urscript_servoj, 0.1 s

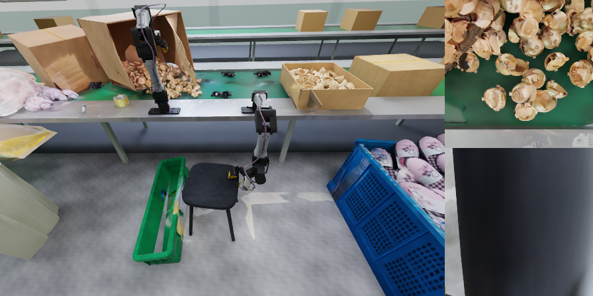R joints 178 175 81 16 55 -10, -355 -149 407, -9 83 -55, 3 56 83, 93. L joints 14 78 98 -84 6 11, 273 351 983, 45 1 -89, 2 -100 0, 94. Camera -1021 -105 1273, 75 2 -67, 1 -100 -2
servoj([3.1038, 3.0627, 1.4196, 0.2837, 0.9660, -0.1678]) # right
rq_move(3) # right
servoj([0.2408, 1.3573, 1.7083, -1.4684, 0.0971, 0.1999]) # left
rq_move(0) # left

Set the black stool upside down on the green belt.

servoj([3.1049, 3.1471, 1.5000, 0.3690, 1.1371, -0.2510]) # right
rq_move(1) # right
